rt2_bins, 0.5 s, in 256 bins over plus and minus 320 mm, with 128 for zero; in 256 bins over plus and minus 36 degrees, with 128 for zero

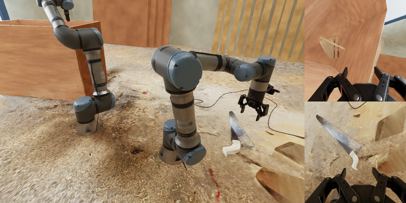R 207 -662 241, 0 0 -100, -59 -81 0, 87. L 497 800 671, 50 50 -71, 50 50 71, 87. Camera -758 -504 791, 80 34 -48, 39 -92 0

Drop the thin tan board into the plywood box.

0 128 128 128 128 128 128 1 116 116 163 128 128 128 0
